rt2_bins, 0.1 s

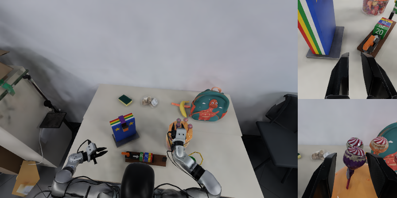R 373 -184 283, 100 -1 -1, 0 -100 0, 38. L 250 228 128, 52 -78 -36, -83 -56 3, 14. Camera -78 -38 1030, 64 3 -77, 8 -100 3

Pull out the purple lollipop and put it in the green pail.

0 128 128 128 128 128 128 151 128 128 128 128 128 128 208
